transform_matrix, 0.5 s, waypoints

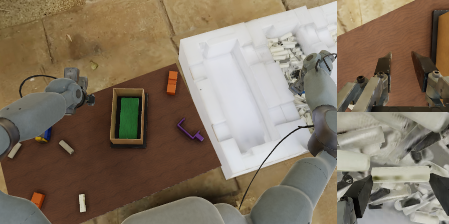R 459 -722 118, 13 -23 -96, 87 50 0, 69. L 578 165 285, 25 -8 -97, -31 -95 0, 27. Camera 98 -5 1447, 29 -9 -95, -29 -96 0
right matrix: -0.478 0.868 0.134 0.459 0.837 0.497 -0.230 -0.722 -0.266 0.003 -0.964 0.118; gripper: 0.069
left matrix: 0.919 -0.307 0.249 0.578 -0.297 -0.952 -0.078 0.165 0.261 -0.002 -0.965 0.285; gripper: 0.027

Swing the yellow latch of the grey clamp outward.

right matrix: -0.480 0.867 0.131 0.459 0.836 0.498 -0.230 -0.722 -0.264 -0.001 -0.964 0.118; gripper: 0.090
left matrix: 0.916 -0.320 0.241 0.577 -0.310 -0.947 -0.079 0.165 0.253 -0.002 -0.967 0.285
